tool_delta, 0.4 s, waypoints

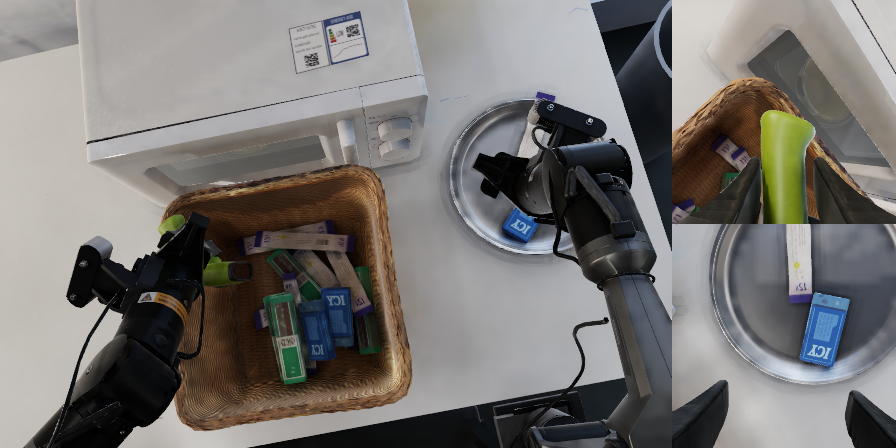R 175 727 187, -2 99 16, 89 9 -45, 73. L -240 633 115, -8 74 67, 52 -54 66, 31. Camera 889, -10 97 21, 100 10 0

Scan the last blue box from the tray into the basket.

R532527550489495515501 L500500500500500500469
